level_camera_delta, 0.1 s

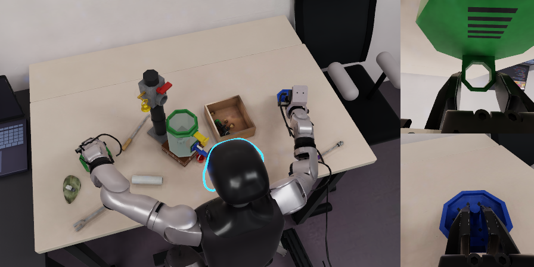R 323 995 773, -1 38 93, 100 3 -1, 11. L -370 985 565, -43 71 56, -79 1 -62, 38. Camera 1067, 0 85 53, 100 0 0

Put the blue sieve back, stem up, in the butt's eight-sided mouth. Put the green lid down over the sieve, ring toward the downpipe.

R441478491495466507489 L498497499500499501462
